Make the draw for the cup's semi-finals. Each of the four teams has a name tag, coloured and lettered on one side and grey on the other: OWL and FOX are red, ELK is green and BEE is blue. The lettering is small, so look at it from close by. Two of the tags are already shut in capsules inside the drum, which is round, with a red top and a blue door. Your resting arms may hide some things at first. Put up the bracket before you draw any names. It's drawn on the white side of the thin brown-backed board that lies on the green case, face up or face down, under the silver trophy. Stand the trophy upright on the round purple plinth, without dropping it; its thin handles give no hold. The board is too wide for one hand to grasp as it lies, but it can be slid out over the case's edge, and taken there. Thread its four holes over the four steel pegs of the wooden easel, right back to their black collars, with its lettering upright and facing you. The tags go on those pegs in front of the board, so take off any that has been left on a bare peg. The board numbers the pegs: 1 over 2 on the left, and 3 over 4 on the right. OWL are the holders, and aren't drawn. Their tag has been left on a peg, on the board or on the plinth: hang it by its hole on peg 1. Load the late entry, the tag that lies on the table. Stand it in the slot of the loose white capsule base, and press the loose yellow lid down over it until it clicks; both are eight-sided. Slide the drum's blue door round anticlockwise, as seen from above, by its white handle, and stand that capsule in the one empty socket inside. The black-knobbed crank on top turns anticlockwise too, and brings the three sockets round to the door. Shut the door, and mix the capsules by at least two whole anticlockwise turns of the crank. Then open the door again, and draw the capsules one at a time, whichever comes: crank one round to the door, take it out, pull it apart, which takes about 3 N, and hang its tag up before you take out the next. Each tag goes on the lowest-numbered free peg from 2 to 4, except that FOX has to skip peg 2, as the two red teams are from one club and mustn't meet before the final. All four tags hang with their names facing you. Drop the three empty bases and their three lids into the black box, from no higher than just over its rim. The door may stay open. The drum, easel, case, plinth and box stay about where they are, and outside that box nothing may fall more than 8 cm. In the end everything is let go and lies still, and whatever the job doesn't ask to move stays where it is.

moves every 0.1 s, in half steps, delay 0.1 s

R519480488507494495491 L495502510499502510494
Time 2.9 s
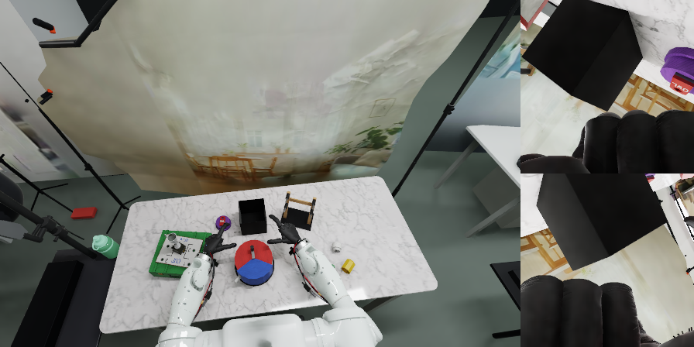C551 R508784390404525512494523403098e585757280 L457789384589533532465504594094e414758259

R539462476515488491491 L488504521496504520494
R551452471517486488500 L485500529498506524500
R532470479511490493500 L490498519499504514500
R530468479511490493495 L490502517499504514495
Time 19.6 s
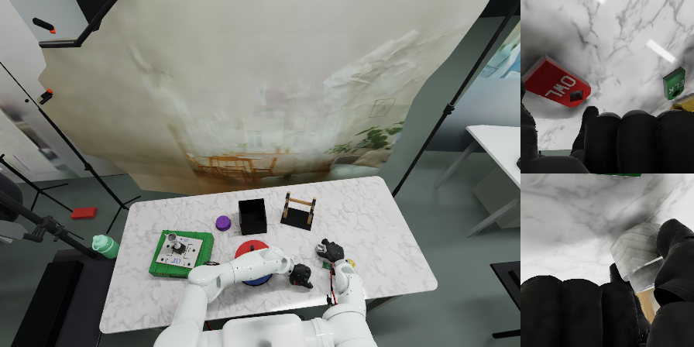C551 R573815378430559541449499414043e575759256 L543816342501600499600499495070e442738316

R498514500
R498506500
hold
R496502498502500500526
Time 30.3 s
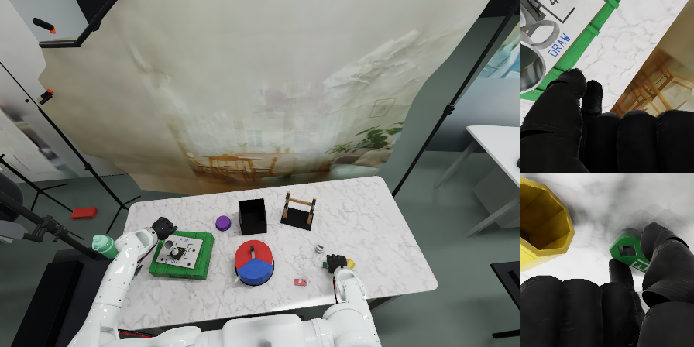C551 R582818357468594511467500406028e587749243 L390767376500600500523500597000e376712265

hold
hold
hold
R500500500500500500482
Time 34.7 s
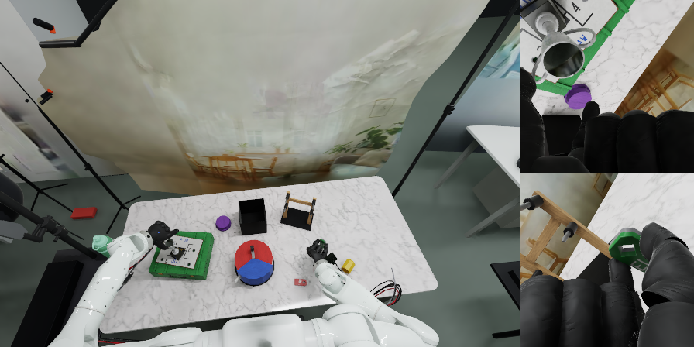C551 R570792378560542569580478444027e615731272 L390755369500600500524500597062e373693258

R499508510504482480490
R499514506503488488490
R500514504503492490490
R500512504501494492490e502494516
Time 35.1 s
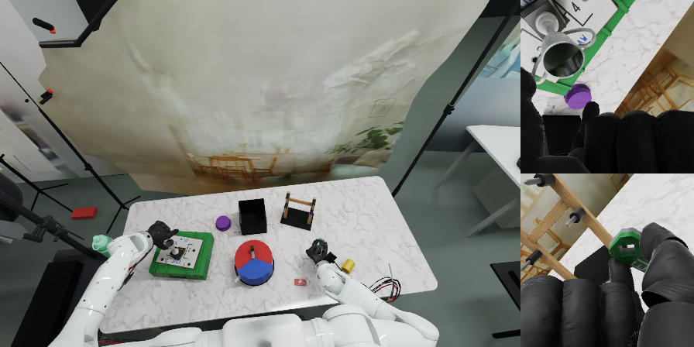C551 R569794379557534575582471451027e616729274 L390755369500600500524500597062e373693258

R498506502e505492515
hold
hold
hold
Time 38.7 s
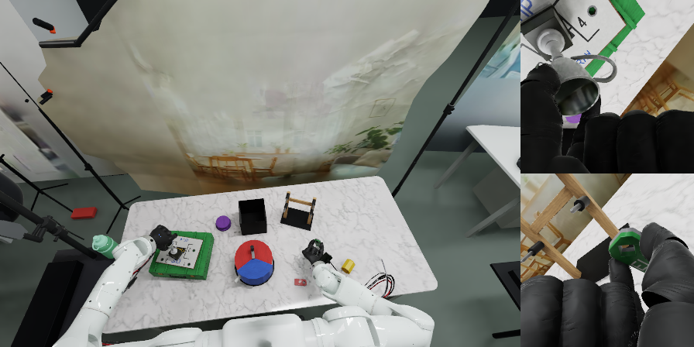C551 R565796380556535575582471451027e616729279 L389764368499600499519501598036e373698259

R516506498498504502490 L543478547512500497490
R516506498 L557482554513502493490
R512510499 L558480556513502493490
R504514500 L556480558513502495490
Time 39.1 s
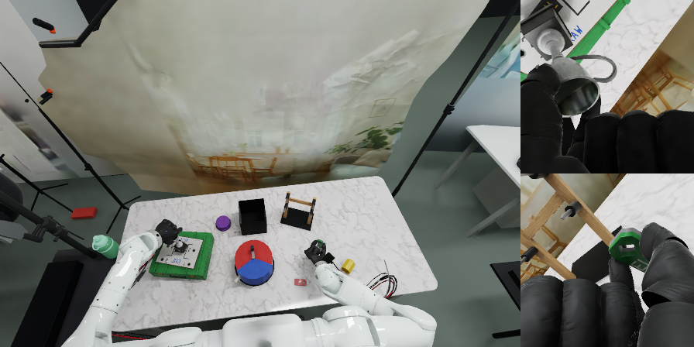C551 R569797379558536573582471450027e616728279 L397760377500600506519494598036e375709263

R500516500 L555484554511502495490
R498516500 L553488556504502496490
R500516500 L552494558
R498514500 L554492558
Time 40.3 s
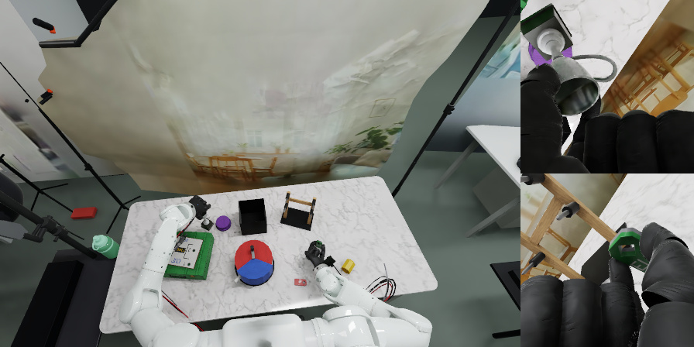C551 R568801380551538577585490448027e614732277 L425764408501600500520500598036e396729299

R511514493508502517490 L552524546498500500490
R509516493505500511490e498504502 L548524541
R508514497503500506490e500502504 L540522536502498500490
R506512497 L533520530
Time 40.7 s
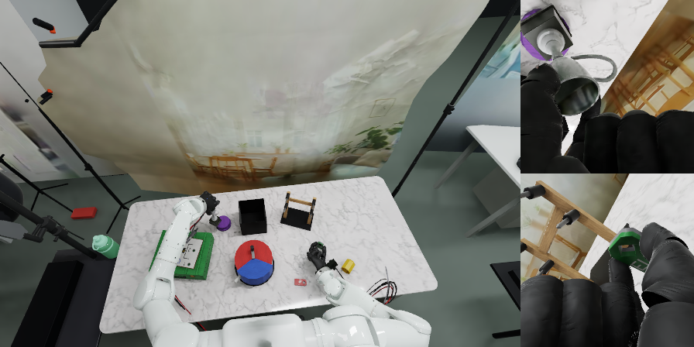C551 R569803379548538579585500448027e614733276 L433770416500600500519500598036e404730306

R506510499502502502490 L530516523
R502508498 L522508518
R500506498 L515510512
L509512509
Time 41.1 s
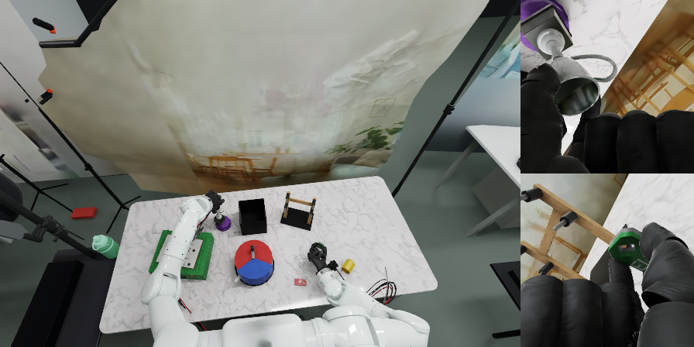C551 R570804379548538579585502447027e613733277 L437773420500600500519500598036e408731309

L508514505
L506512505
L506512505
L508516503
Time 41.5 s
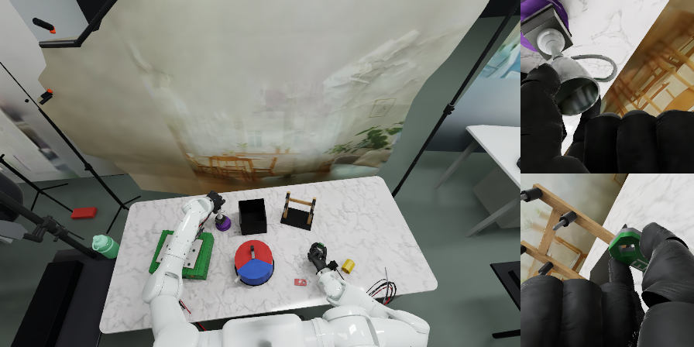C551 R570804379548538579585502447027e613734277 L437776420499600500518500598036e409731310

L508512503
L506508501
L504502502
L504500500
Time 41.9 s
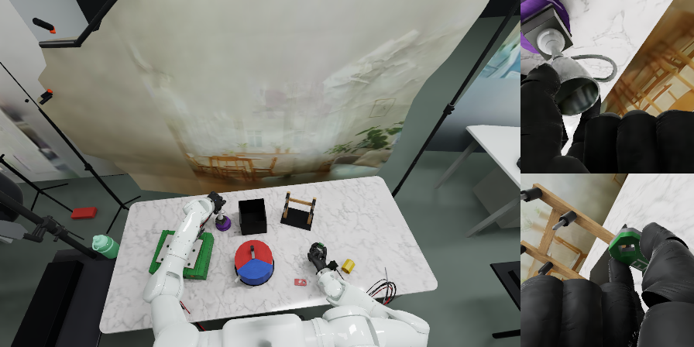C551 R570804379548538579585502447027e613734277 L438778421499600500518500598036e410731310

L504498500
L504498500
L504498502
L504498500
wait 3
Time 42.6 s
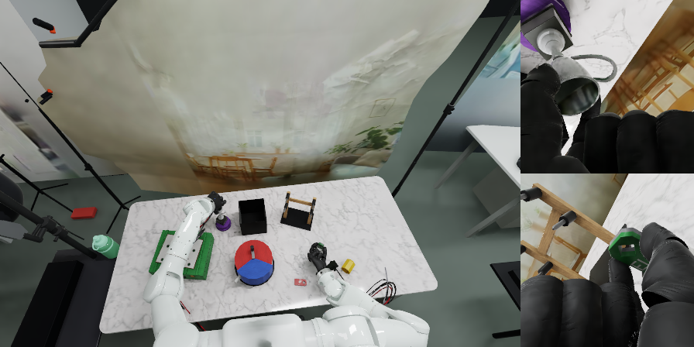C551 R570804378548538579585502447027e613734276 L438778421500600500519500598036e410731310

hold
R500500500500500502521 L502506498
R500500500500500502521 L504510496
R500500500500498500513 L507512495
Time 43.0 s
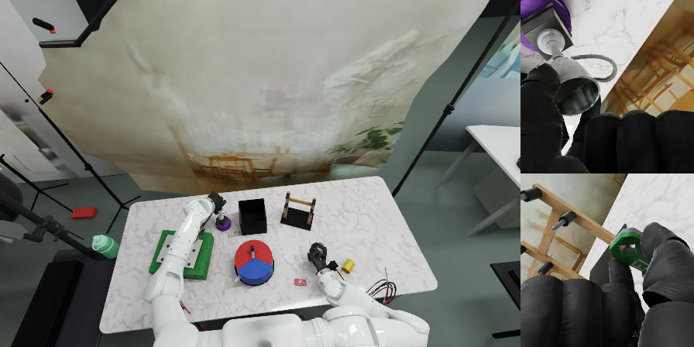C551 R570804378548539579585502447039e613734276 L439778420500600500518500598036e410732310

L504512496
L502516498
L500516500
L500512498
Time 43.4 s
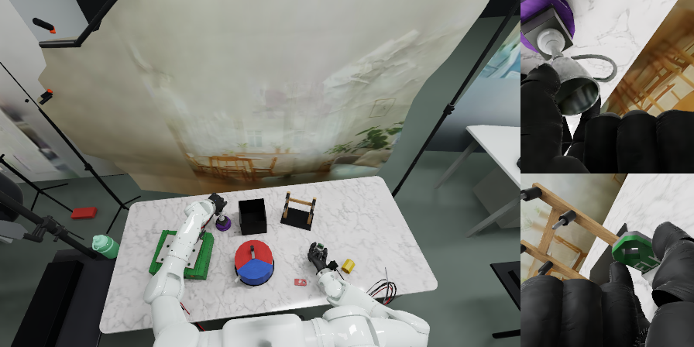C551 R570804378548539579585502448040e613734276 L439780420500600501519499598036e410732309

L500504500
L500504498500500502533
L500504498500500502533
L500504498498500500525
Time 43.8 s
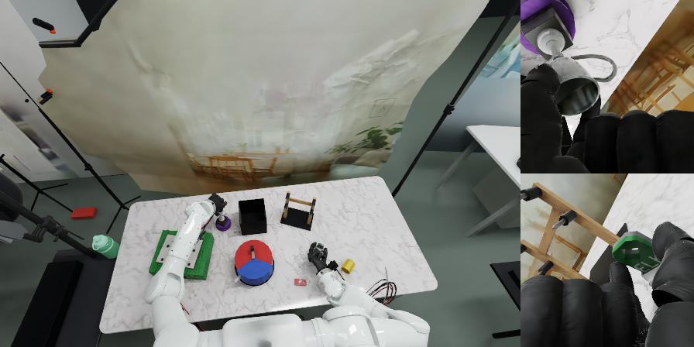C551 R570804378548539579585502448040e613733276 L439781420500600501518499598047e410733309

L500502500498500500505
hold
hold
hold
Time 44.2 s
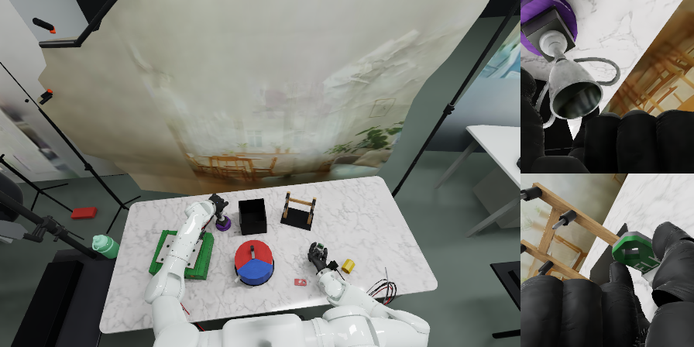C551 R570804378548539579585502448040e614733276 L439782420500600500518500598062e410732309

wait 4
R500476498 L500476500
R498452496 L500452500
R494436495 L502432504
R492436495 L498432504
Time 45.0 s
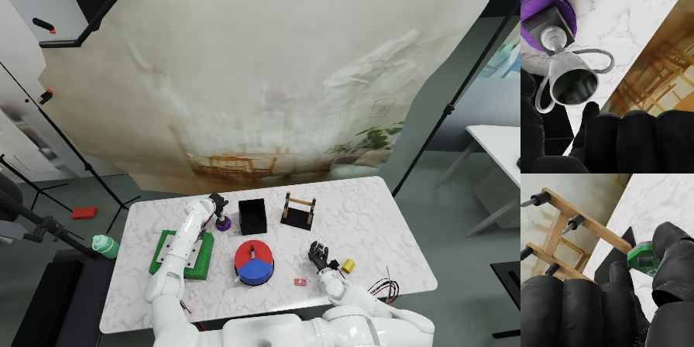C551 R570797378548538579585501448040e616728277 L440775420500600499518501598062e409731309

R498460500491500507505 L471458487502502498500
R501484506480498514505 L445482472
R505494511480496514500 L429500465502500498500
R505490515481496512505 L438506461500502496500
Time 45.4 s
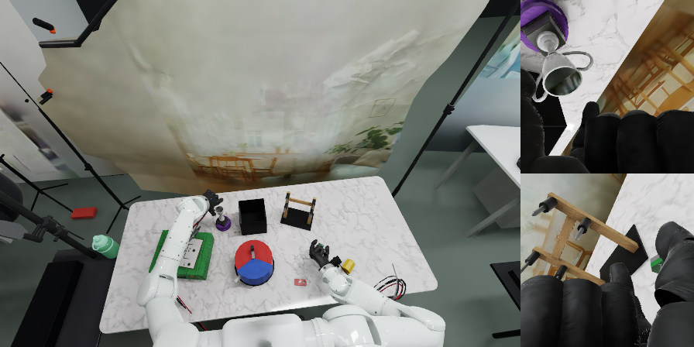C551 R570793378543551575586502449044e620721278 L432769416501600500520500598062e403730306

R507492515478498514505 L436510459498500496500
R504488517480498514500 L438512461498500496500
R505490515481498512505 L444518460497498494500
R505490515478496514505 L444526458495496493500
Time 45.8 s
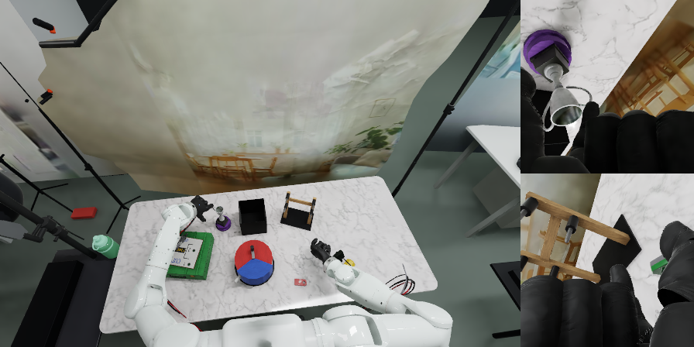C551 R571793380537566565586502449049e622715280 L420771408505600499520500598062e396730298

R506490517480496514500 L446530458495498493500
R510490519481498512505 L448532458493496491500
R510494517478498514505 L446534456491492489500
R510492517481498512500 L452530461493492491500
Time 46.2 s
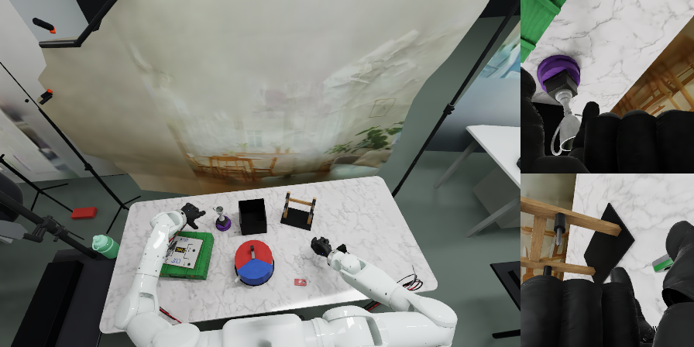C551 R572793381528578555587503451054e623712281 L412776401510599495519503598062e391730291

R514494516478498514505 L450526459491488489500
R514494516474498519500 L448524454488484483500
R514492516483500512500 L457518467491486489500
R517492514483500512505 L459514470491484487500
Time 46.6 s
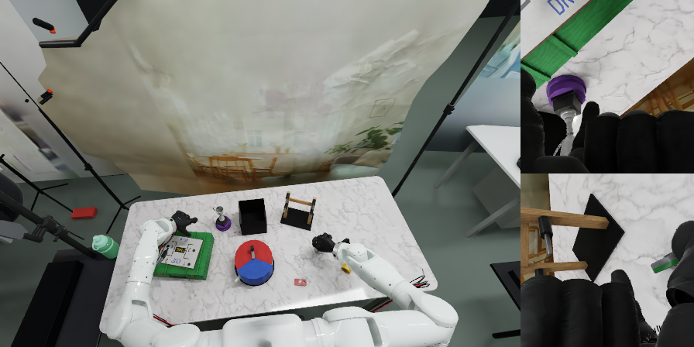C551 R575792384518590541588504452058e623711284 L402781393520597490510509599062e388729285

R514500505472498519505 L458512463488480479500
R530498505470502521500 L448524462488480483500
R536498502471504523500 L457532469489484487500
R550506485472506521500 L480522482495490493500
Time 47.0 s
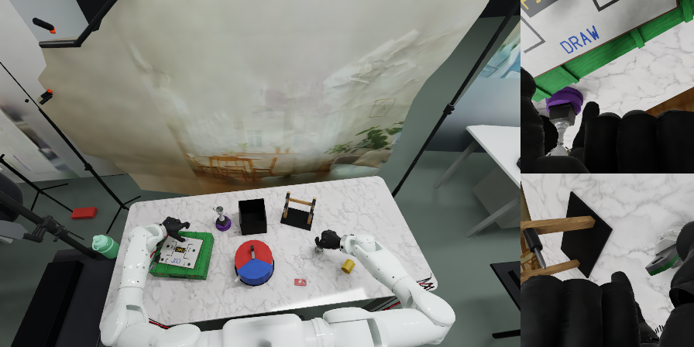C551 R578793382505597522588506452061e622712285 L396784387533593486501514599062e386728281

R559510472472508519500 L489508493
R545508476481506512500
R545508473483508508500
R546510461479508512500
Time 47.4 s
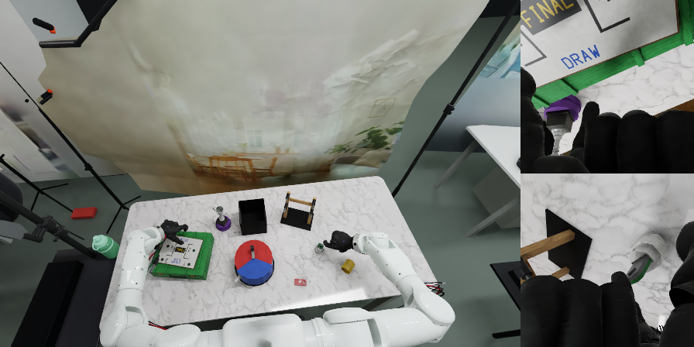C551 R587794377492600504584509447061e622712286 L394786386535593485498516599062e386728280

R557514456477508510500 Le494490499
R553514455477508508500 Le494490501
R549512457477508506500
R542510462481508504500
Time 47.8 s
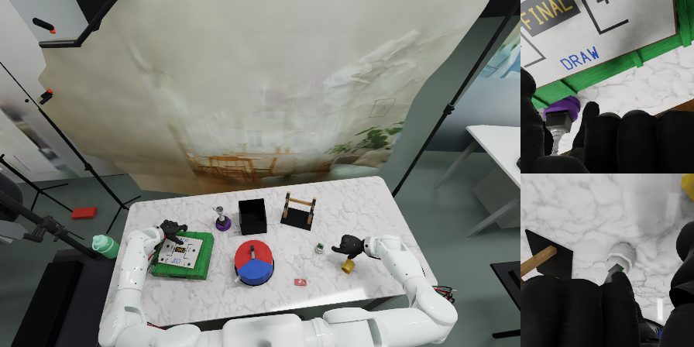C551 R597797369486599491581506442061e623710285 L393786385535593486498516599062e385728280

R533508469485506505500
R522506478490504503500
R518510486492504501500
R513512487494502503500
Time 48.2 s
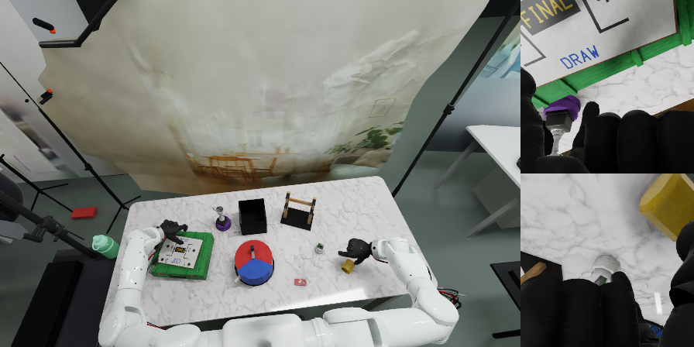C551 R603798363484597482579502438062e623710285 L394786386535593486498516599062e385728280

R511514489494502503500
R507512491
R507508493496502502500
R507510491
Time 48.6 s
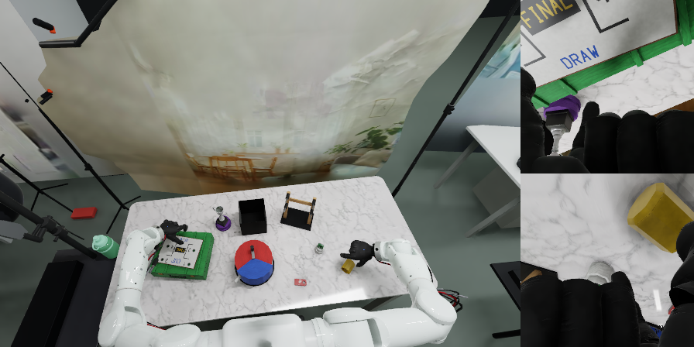C551 R605800361482596479578501438062e623711285 L393786385535593486498516599062e385727280

R507510493496502502500
R505508494
R500504496
hold
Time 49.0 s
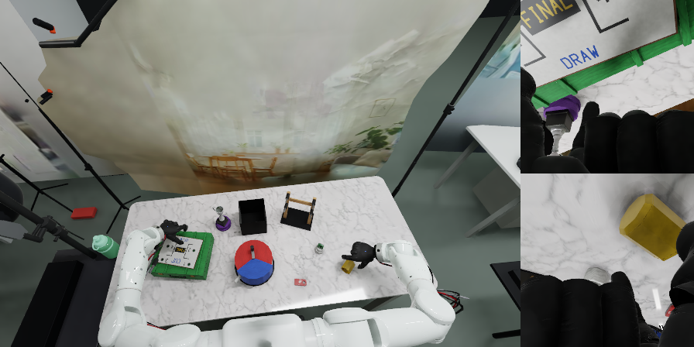C551 R607802360481596477578500437062e622713286 L393786385535593486498516599062e385728280

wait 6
R500522504498502502500 L504516500
R499544506 L506534501
R495550506 L506546499
R497542506 L506550499
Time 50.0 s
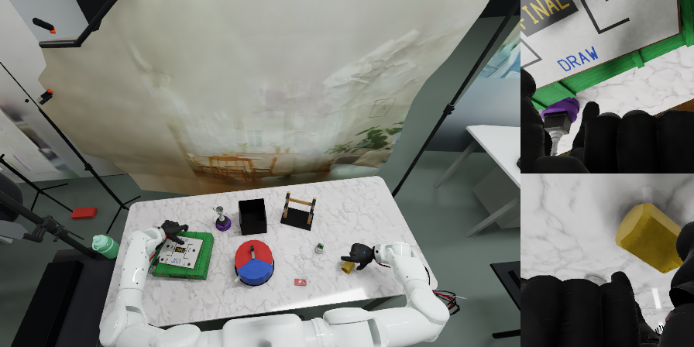C551 R607808360481595476577500437062e620717288 L394790386534593487498515599062e386729281

R499536506 L504542498
R498534504 L504534496
R498520504502502500466 L500518482
R500506502500500500466 L499510468
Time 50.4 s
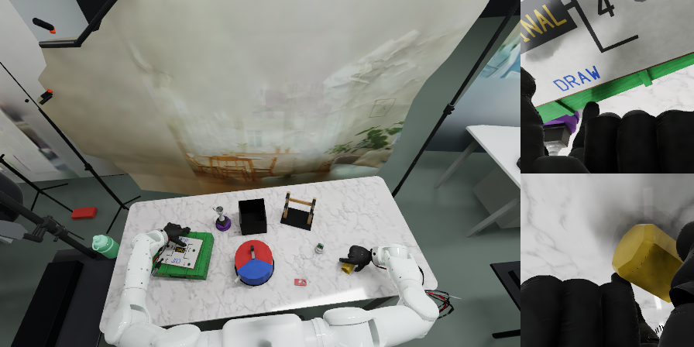C551 R606815360480595476577500436046e618722290 L395796385535593486498515599062e387730280

R500500500500500500486 L494506457
R500500502500500500491 L495504451
R500500500500500500491 L496504445
R500500500500500500491 L496506445
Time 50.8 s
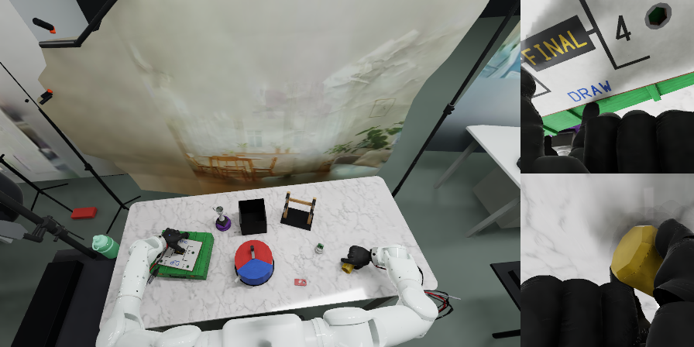C551 R606815360481595476577500436042e617722290 L394796378535593487498515599062e384728274

L495506449
Re503490506 L497506455
Re503490506 L498504464
R504500498 L498504478
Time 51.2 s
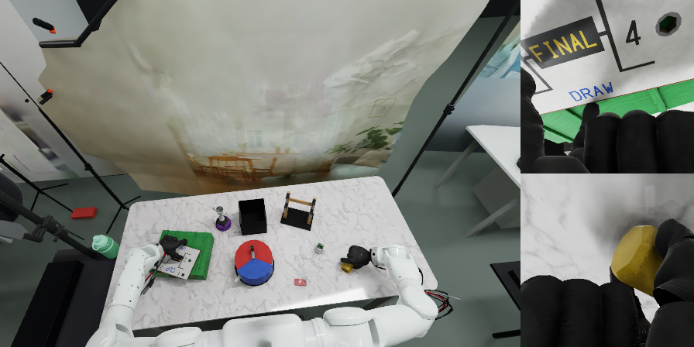C551 R606815360480595477577500436042e617722290 L393796370535593487498515599062e381724267

L498504482
L498504482
L498504480
L498504480
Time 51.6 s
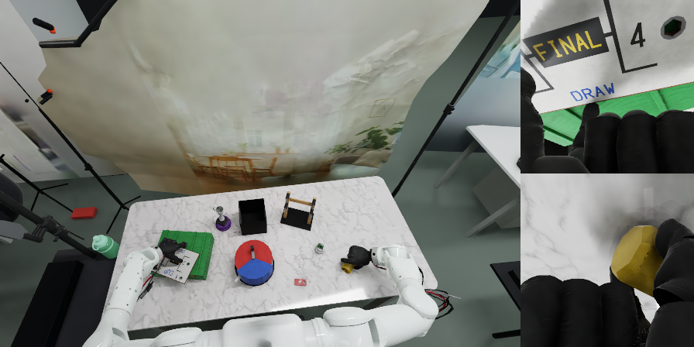C551 R606815360480595476577500436042e618721291 L393796366535593486498515599062e379721263

L498504482
L498504482
L499504486
L499504492
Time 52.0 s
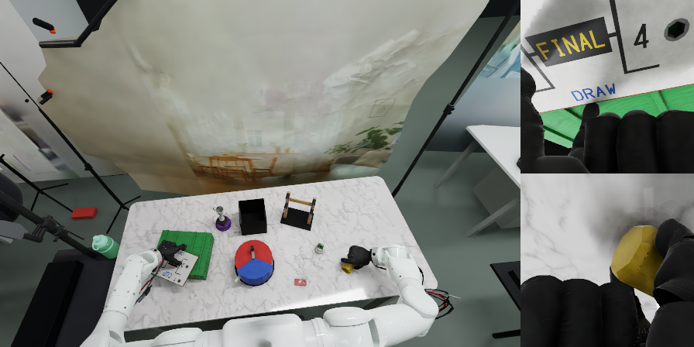C551 R606815360481595476577500436042e618721291 L393796364535593486498515599062e378720262

L498502496
L498502496
L498502496
hold
hold
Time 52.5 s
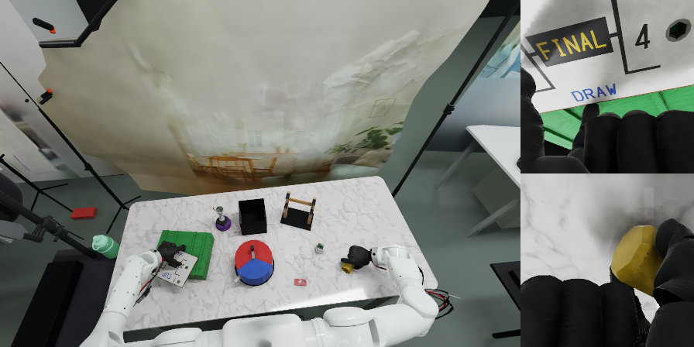C551 R606815360481595476577500436042e618721290 L393797363535593486498516599062e378719261

hold
R500476500 L500476504
R500450500 L501450508
R495454528509496493490 L495458506501496490500
R488474553516494484490 L492480499502488480500
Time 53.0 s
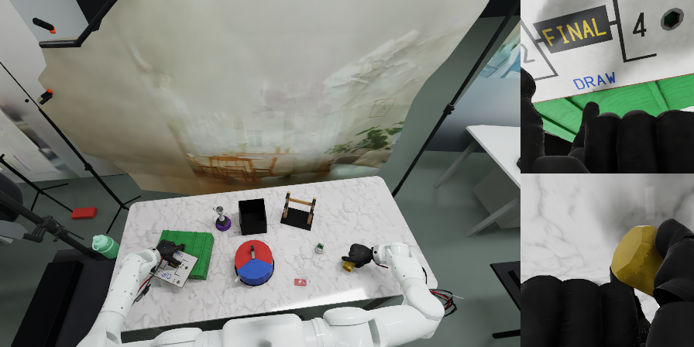C551 R607808362483596478577499436042e620717289 L393790364538592486497516599062e377716261

R480482560518494484490 L487500491500486480500
R474476562520492484490 L485502488500484476493
R469472563524492480490 L485498488503482472493
R475478544517494488490 L487502491502486482500
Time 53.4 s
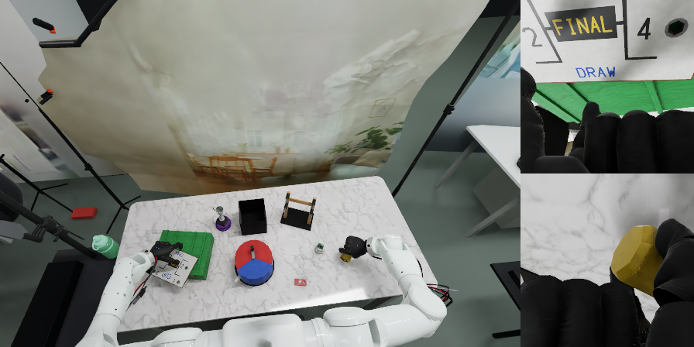C551 R604805373496599489579497439042e620716290 L392789362553584492490516598060e377715259

R472478535517492488490 L487502489500486482500
R470478539524492480490 L489498489501482472500
R455468544528490479490 L482502484501480468492
R456470536526490479490 L482502482501478468492
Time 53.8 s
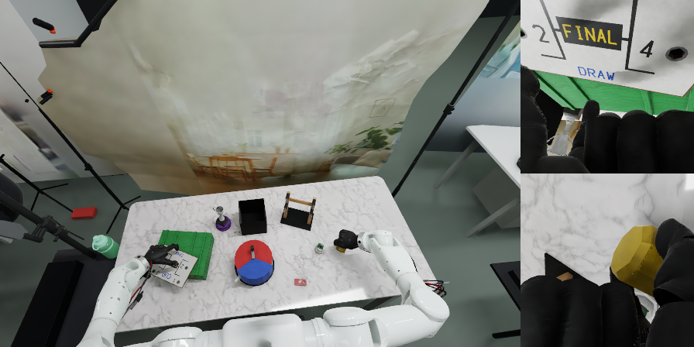C551 R599800382508599506582496442042e621714289 L390789360568573499482517597056e376714257

R454470533528490479490 L484502482501478468493
R455470531528490479490 L486504480501478470500
R453472527528490479490 L488504483501476470495
R453472527528490481490 L490504479501476470500
